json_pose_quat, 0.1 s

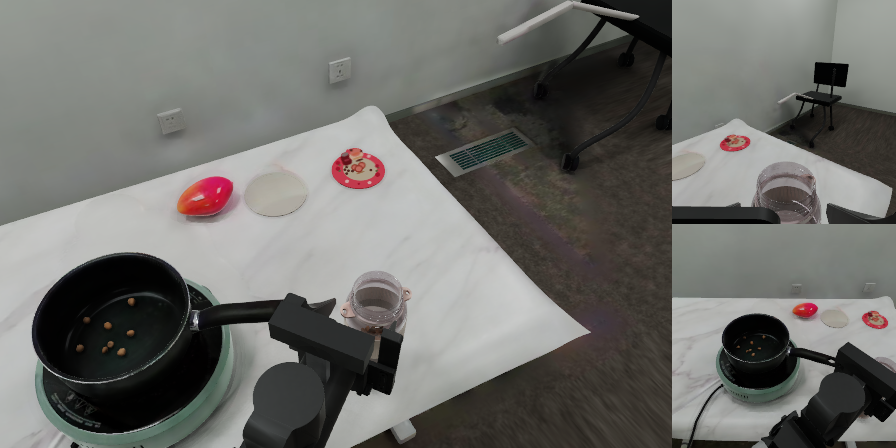R 269 83 202, 95 32 -1, 32 -95 0, 74. Camera 1 -122 745, 49 45 -74, 67 -74 0
{"arm": {"position": [0.269, 0.083, 0.202], "rotation": [0.116, -0.701, -0.114, -0.695], "gripper": 0.074}}

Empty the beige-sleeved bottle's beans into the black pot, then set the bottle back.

{"arm": {"position": [0.258, 0.078, 0.209], "rotation": [0.112, -0.712, -0.116, -0.684]}}
